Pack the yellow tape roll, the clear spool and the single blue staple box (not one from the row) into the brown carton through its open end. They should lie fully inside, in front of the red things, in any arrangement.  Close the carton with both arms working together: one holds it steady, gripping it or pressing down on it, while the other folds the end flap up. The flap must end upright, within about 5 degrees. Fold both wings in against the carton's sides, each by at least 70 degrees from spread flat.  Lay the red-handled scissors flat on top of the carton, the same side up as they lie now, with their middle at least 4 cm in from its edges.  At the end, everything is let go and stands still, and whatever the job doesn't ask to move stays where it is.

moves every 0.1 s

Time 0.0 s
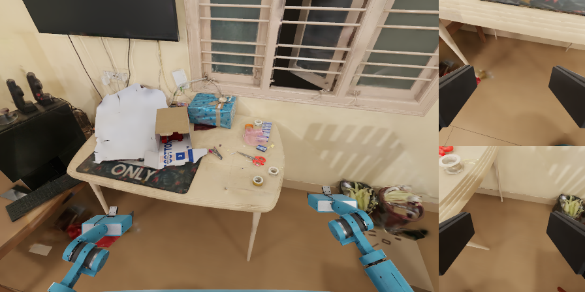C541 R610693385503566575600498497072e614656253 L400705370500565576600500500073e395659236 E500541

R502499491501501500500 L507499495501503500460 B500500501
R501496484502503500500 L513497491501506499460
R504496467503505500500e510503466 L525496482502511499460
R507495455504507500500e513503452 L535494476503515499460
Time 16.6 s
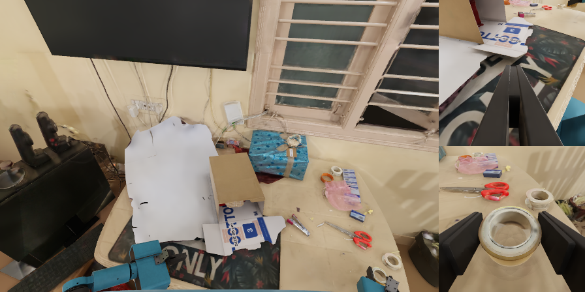C541 R637693312543544579588500453051e596639181 L477687322578546541547500412000e358643244 E500541

R459480522500490501500e518501502
R448490528500487500500
R444493530500486500500
R444492530501486501500e514510518
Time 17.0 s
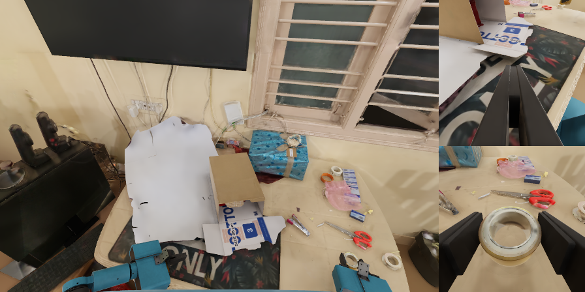C541 R616689323527545585595500470051e600641184 L477687322578546541547500412000e358643244 E500541

R444492530501486500500e517512521
R444493530500486499500
R442493526500486500500
R440494522500485501500
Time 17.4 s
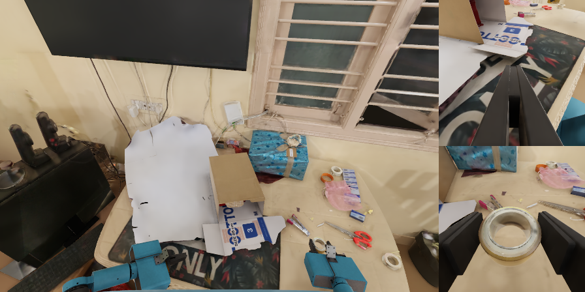C541 R591686334508544589600501490051e604646194 L477687322578546541547500412000e358643244 E500541

R439496515500488500500
R439496509501490500500
R436498502501491501500e486504512
R437499498500492500500e487503511
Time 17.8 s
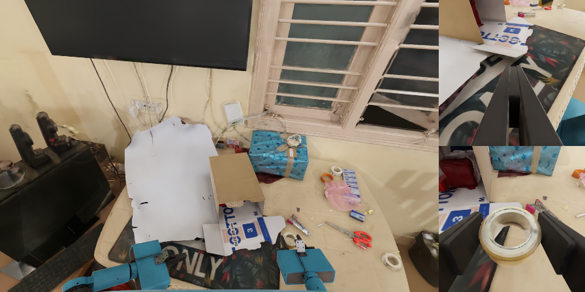C541 R566685337495544590600500505051e600648200 L477687322578546541547500412000e358643244 E500541

R436500495500492500500
R436500493500491500500
R437501493500491500500
R438501494500492500500e489504517
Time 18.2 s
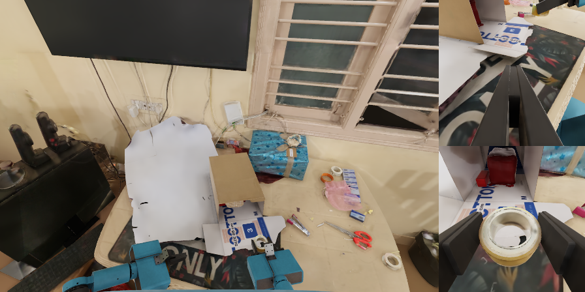C541 R539685334484544588598500518051e592649204 L477687322578546541547500412000e358643244 E500541

R447503502500494500500e493507527
R456505511501495500500
R474505517
R489505519
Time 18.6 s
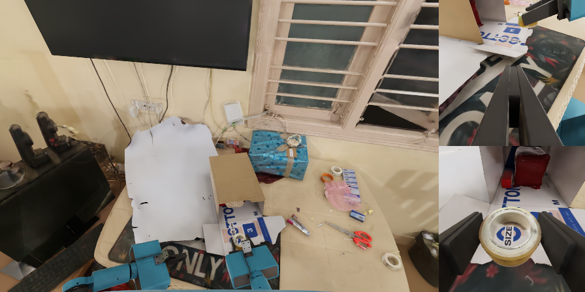C541 R524688338479544587597500524051e588651214 L477687322578546541547500412000e358643244 E500541

R497503512e508505521
R499500504e510504512
hold
hold
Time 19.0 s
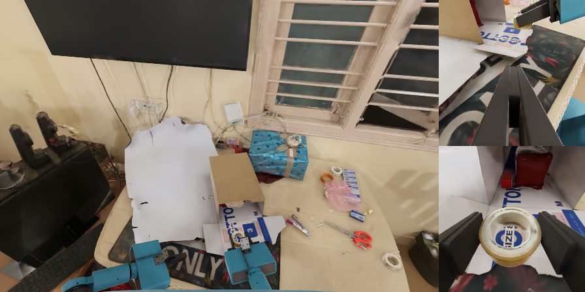C541 R523689340479544587597500523051e590652219 L477687322578546541547500412000e358643244 E500541

hold
R498503509
R496505519
R493507533
R491509542e500503551
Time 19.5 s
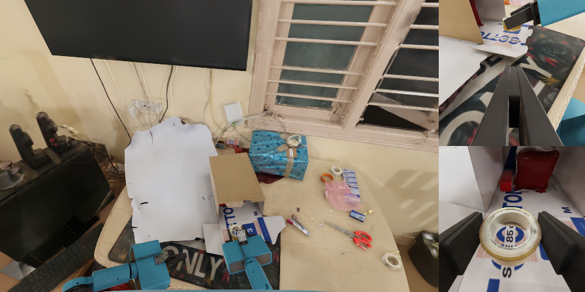C541 R521691350479544587597501523051e588653228 L477687322578546541547500412000e358643244 E500541

R491508541e503502553
R491507538
R492508534
R493507532
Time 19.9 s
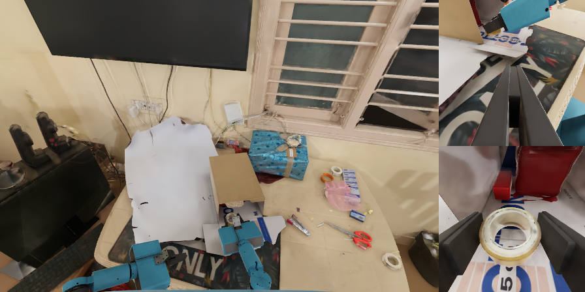C541 R518696365479544587597500523051e587652246 L477687322578546541547500412000e358643244 E500541

R494505526e500495534
R495504522e502494531
R496503518
R496503515
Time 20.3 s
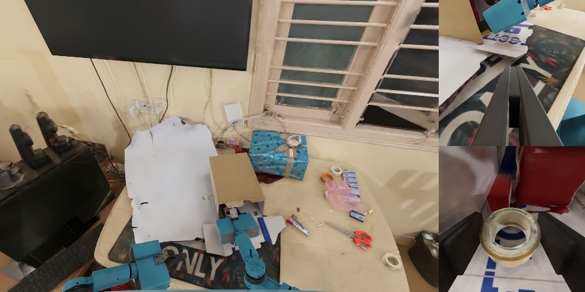C541 R516698374479544587597500523051e586650257 L477687322578546541547500412000e358643244 E500541

R496503513
R497503512e501494519
R498501507500500500514e504496514
R498499503500499500506
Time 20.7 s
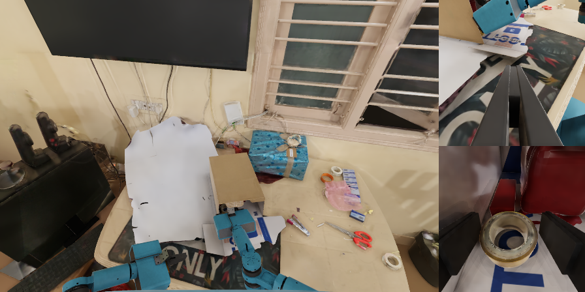C541 R514698378478543587597501524059e585649263 L477687322578546541547500412000e358643244 E500541

hold
hold
hold
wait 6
R505497490
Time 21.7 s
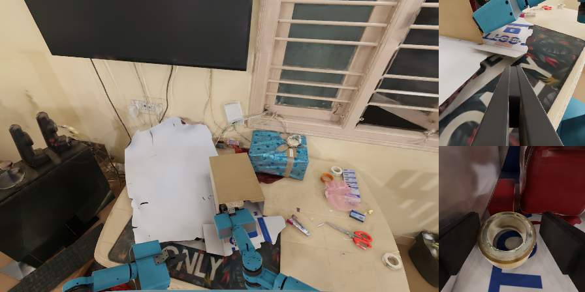C541 R514698377478544587597501524058e586649262 L477687322578546541547500412000e358643244 E500541

R510496480
R512493467
R512488459
R515485451e526509463
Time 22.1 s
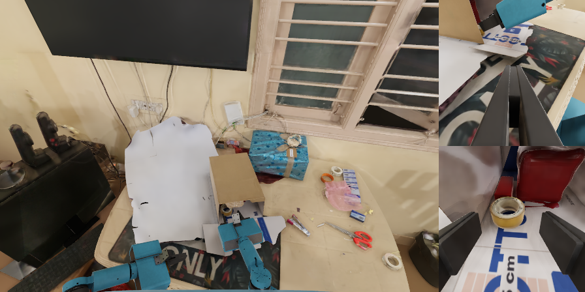C541 R519693363478543587597501524058e593653249 L477687322578546541547500412000e358643244 E500541

R517482447e529507460
R533485457499504500515
R548489468499508500515
R557493479500509499506
